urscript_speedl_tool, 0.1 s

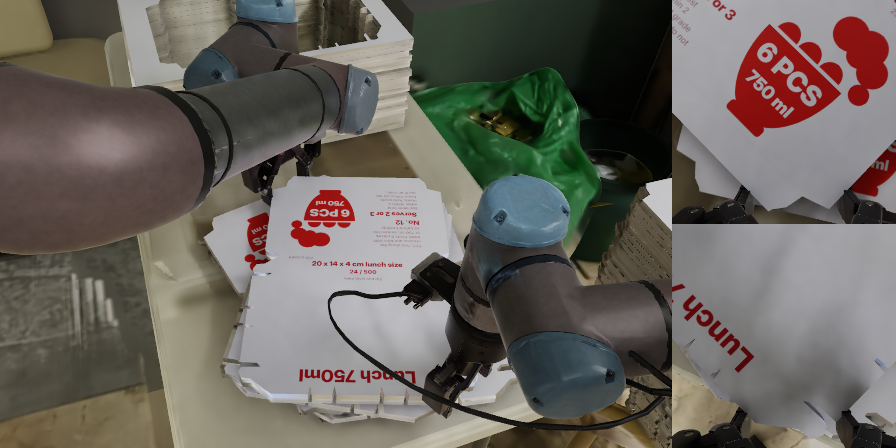R 152 682 400, -2 100 3, 72 -1 69, 71. L -80 680 754, 3 100 -3, -72 0 -69, 69. Camera 734, 0 71 71, 100 0 0

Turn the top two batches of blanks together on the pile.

speedl(in_tool([0.001, -0.009, -0.001, -0.01, 0.00, 0.04]), a=5) # right
rq_move(51) # right
speedl(in_tool([0.001, -0.007, -0.001, 0.00, 0.02, 0.04]), a=5) # left
rq_move(52) # left
